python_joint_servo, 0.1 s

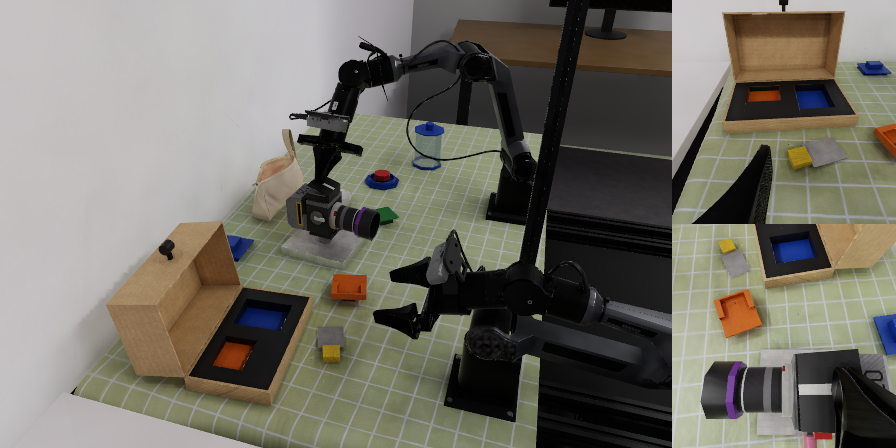R joints 22 114 -96 40 60 -76, 391 -6 176, 8 63 -77, 99 -13 0, 0. L joints -2 -1 0 3 24 -4, 161 302 146, 97 -1 -23, 0 -100 4, 100. Camera 0 1059 745, 27 -81 -52, -95 -32 0
right.servo_j([0.389, 1.998, -1.679, 0.693, 1.043, -1.332])
right.gripper.move(0.000)
left.servo_j([-0.039, -0.026, -0.007, 0.053, 0.421, -0.078])
left.gripper.move(0.100)

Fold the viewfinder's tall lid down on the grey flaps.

right.servo_j([0.384, 2.005, -1.681, 0.708, 1.042, -1.361])
